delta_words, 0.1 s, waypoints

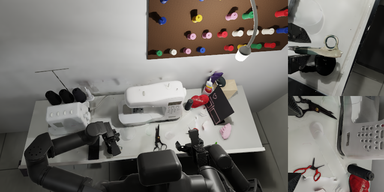R 256 1126 261, -10 83 55, 98 -1 19, 108. L -202 1205 272, 0 100 1, -90 1 -43, 27. Camera 1293, 0 89 45, 100 1 0

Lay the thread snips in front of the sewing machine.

L right 41 down 11 away 1 cw 9 close 27
